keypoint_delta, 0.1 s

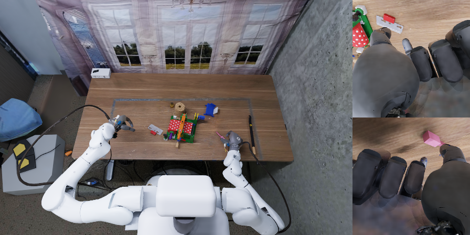R 337 1287 558, -23 92 33, -82 0 -58, 29, tips -66 -141 233, -62 -177 233, -26 -135 139, -12 -143 129, 5 -151 122. L -254 1154 558, 40 90 -18, -44 36 82, 27, tips -68 150 218, -68 185 218, -32 147 125, -13 153 117, 9 153 118. Camera 1335, 1 88 48, 100 -1 0

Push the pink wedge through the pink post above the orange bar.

R496516506504499502497500497i500500500r500500500 L500500500499501504503498496t500500500i500500500m500500500
